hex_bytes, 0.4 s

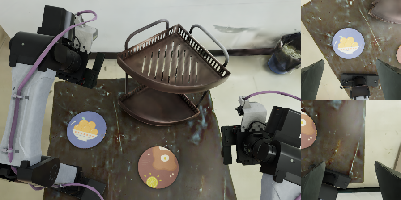R 290 627 144, 1 90 44, 100 -5 8, 83. L -175 583 346, 14 89 43, 95 1 -32, 87. Camera 895, 5 90 43, 100 -6 0

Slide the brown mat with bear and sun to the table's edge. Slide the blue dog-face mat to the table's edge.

7365DE9399A37F64B71CA800800800800800800000
